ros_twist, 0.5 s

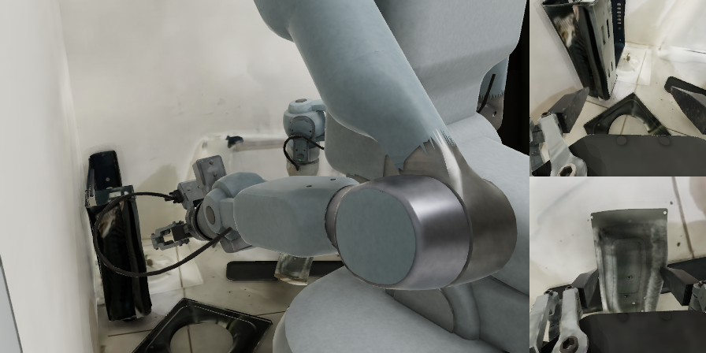R 360 -160 62, 0 -1 -100, -77 -64 1, 78. L 297 212 230, 80 -13 -58, -16 -99 0, 101. Camera -484 672 762, 69 -59 -42, -65 -76 0

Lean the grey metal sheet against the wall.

right_twist: {linear: {x: 0.027, y: -0.047, z: 0.053}, angular: {x: -0.25, y: -0.28, z: 0.15}}
right_gripper: {position: 0.072}
left_twist: {linear: {x: 0.000, y: 0.000, z: 0.000}, angular: {x: 0.00, y: 0.00, z: 0.00}}
left_gripper: {position: 0.101}
